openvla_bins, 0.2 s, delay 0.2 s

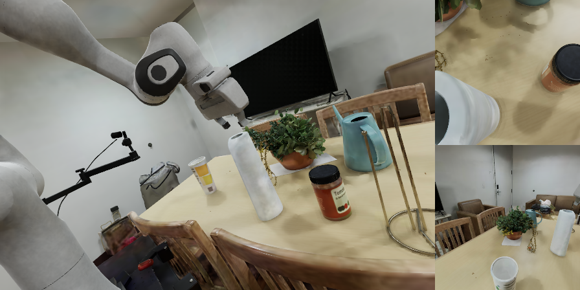R 44 -58 573, 60 74 29, 43 1 -90, 78. Camera 416, -40 -89 -21

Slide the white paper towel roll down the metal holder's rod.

120 130 134 125 121 127 254
